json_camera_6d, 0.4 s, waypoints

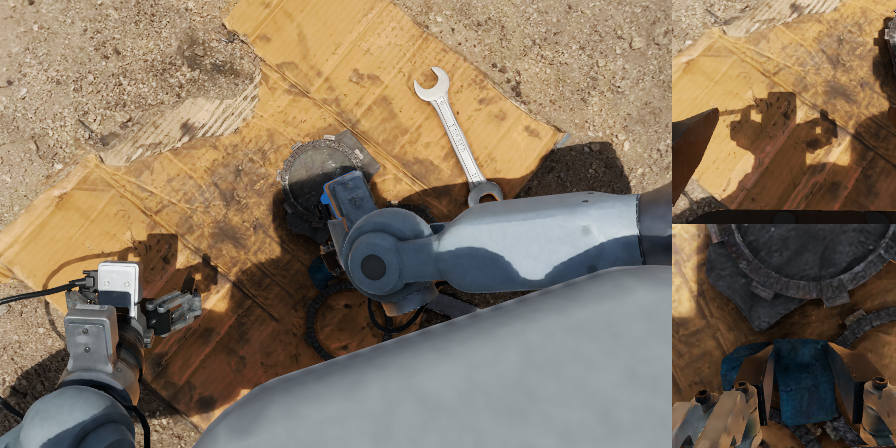R 14 28 1201, -14 -1 99, 90 -41 12, 37. L -221 53 1040, 1 -47 88, 100 2 0, 101. Camera 1208, 0 -21 -98
{"right": {"position": [0.014, 0.028, 1.201], "rotation": [-0.406, -0.912, -0.063, 0.903, -0.411, 0.122], "gripper": 0.037}, "left": {"position": [-0.221, 0.053, 1.040], "rotation": [0.020, -0.884, -0.467, 1.000, 0.025, -0.004], "gripper": 0.101}}

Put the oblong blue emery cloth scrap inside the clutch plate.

{"right": {"position": [-0.005, -0.028, 1.167], "rotation": [-0.411, -0.902, -0.128, 0.899, -0.425, 0.105], "gripper": 0.019}, "left": {"position": [-0.221, 0.054, 1.040], "rotation": [0.021, -0.884, -0.467, 1.000, 0.025, -0.004], "gripper": 0.101}}
